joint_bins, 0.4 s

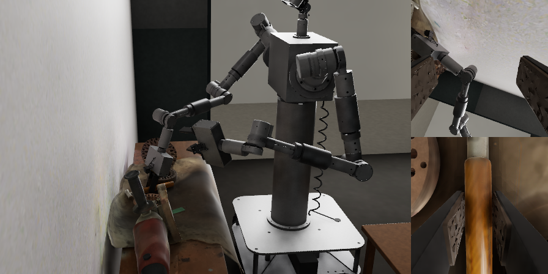R joints 147 -111 -101 -42 13 68 15, 557 -7 17, 31 14 -94, 39 -92 -1, 21. L joints 98 111 -101 -121 -72 57 -48, 416 277 333, 62 -77 -14, 32 9 94, 67. Camera 508 1774 888, -10 -93 -34, -99 10 0

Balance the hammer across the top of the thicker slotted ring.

128 128 128 126 127 131 129 0 128 128 128 128 128 128 128 216
